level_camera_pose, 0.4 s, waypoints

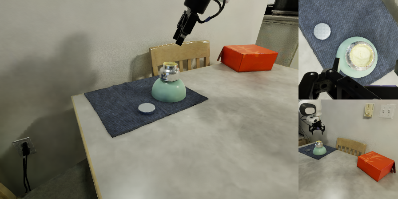R 99 134 645, -42 91 1, 3 0 100, 87. Camera 356, 0 51 86, 100 1 0
R525533411458591501503500600087

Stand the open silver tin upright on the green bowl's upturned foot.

done
